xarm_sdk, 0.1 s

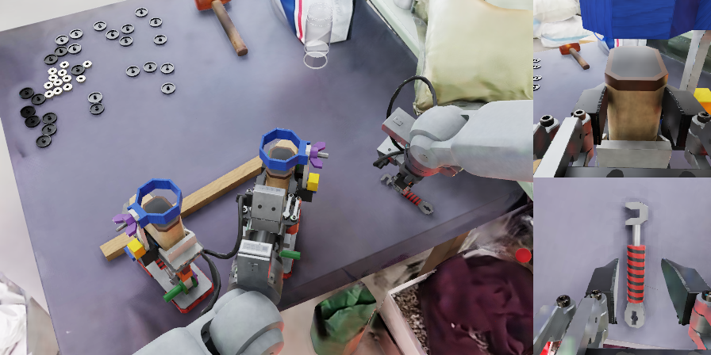R 558 -473 46, 26 -16 -95, 34 -91 25, 37. L 563 -180 258, 81 -56 -18, -57 -82 0, 42. Camera 107 52 1030, 50 -23 -84, -42 -91 0
right.set_servo_cartesian([557.8, -472.6, 45.8, 165.4, -10.4, 23.0])
right.set_gripper_position(316)
left.set_servo_cartesian([563.5, -180.3, 258.0, -178.8, -79.8, -35.9])
left.set_gripper_position(363)

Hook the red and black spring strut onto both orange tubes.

right.set_servo_cartesian([555.8, -475.2, 45.1, 165.3, -10.1, 23.0])
right.set_gripper_position(321)
left.set_servo_cartesian([563.5, -180.4, 258.0, -179.0, -79.8, -35.9])
left.set_gripper_position(246)
